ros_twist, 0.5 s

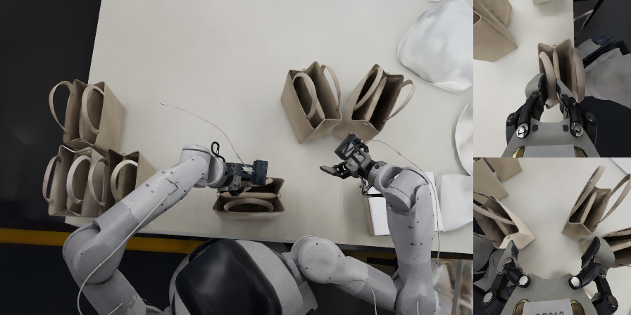R 252 -438 365, 76 33 -56, 40 -92 -1, 126. L 268 -167 342, -30 -52 -80, -86 50 0, 15. Camera 114 -61 1510, 20 -9 -97, -41 -91 0

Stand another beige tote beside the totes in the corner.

right_twist: {linear: {x: 0.000, y: 0.000, z: 0.000}, angular: {x: 0.00, y: 0.00, z: 0.00}}
right_gripper: {position: 0.126}
left_twist: {linear: {x: 0.001, y: 0.002, z: 0.044}, angular: {x: 0.00, y: 0.00, z: 0.00}}
left_gripper: {position: 0.000}
